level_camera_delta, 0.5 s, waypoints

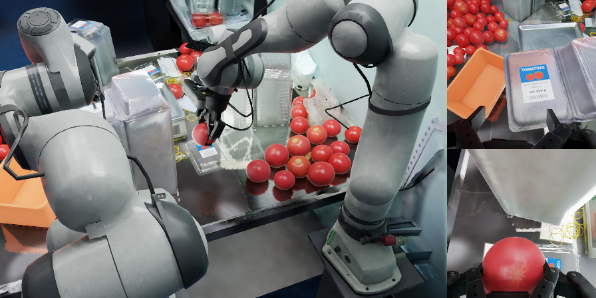R -67 852 982, -31 93 -17, -43 2 90, 68. L -369 617 817, -15 87 46, 96 1 29, 88. Camera 1007, 0 68 74, 100 0 0

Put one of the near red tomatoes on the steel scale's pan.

R401477645490508509460
